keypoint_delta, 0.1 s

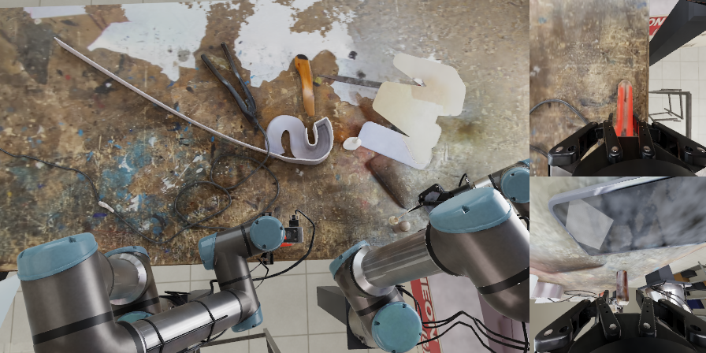R 418 1264 124, -80 50 -34, 39 0 -92, 58. L 9 1314 74, 0 100 0, 3 0 -100, 43. Camera 1333, 0 98 19, 100 0 0

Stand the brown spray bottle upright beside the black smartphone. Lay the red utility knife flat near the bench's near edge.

R528465534498504528494503502 L500489499499501477498501524
